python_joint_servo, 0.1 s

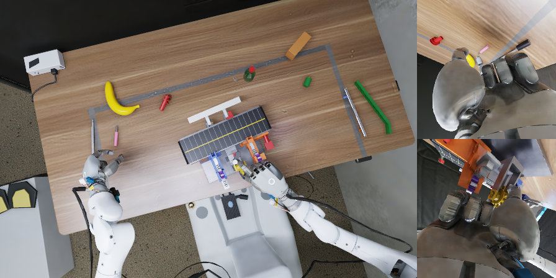R joints -82 -47 -33 -128 -74 -19 -22, 381 -20 126, 64 31 -70, -71 -9 -70, 51, tips -67 -135 231, -66 -199 231, -28 -145 132, -7 -147 129, 13 -153 122. L joints 58 61 0 -121 -15 68 -8, 543 391 137, 15 -46 -87, 48 81 -35, 27, tips -66 149 217, -68 187 219, -33 152 123, -12 154 120, 8 159 113. Camera 404 98 1133, 10 -3 -99, -28 -96 0
right.servo_j([-1.436, -0.822, -0.584, -2.235, -1.289, -0.325, -0.379])
right.gripper.move(0.051)
right.move_thumb(-0.067, -0.135, 0.231)
right.move_index(-0.066, -0.199, 0.231)
right.move_middle(-0.028, -0.145, 0.132)
right.move_ring(-0.007, -0.147, 0.129)
right.move_little(0.013, -0.153, 0.122)
left.servo_j([1.017, 1.059, -0.001, -2.118, -0.270, 1.184, -0.134])
left.gripper.move(0.027)
left.move_thumb(-0.066, 0.149, 0.217)
left.move_index(-0.068, 0.187, 0.219)
left.move_middle(-0.033, 0.152, 0.123)
left.move_ring(-0.012, 0.154, 0.120)
left.move_little(0.008, 0.159, 0.113)

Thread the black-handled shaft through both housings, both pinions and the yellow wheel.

right.gripper.move(0.039)
right.move_index(-0.066, -0.200, 0.231)
left.servo_j([0.983, 1.061, 0.050, -2.063, -0.274, 1.202, -0.072])
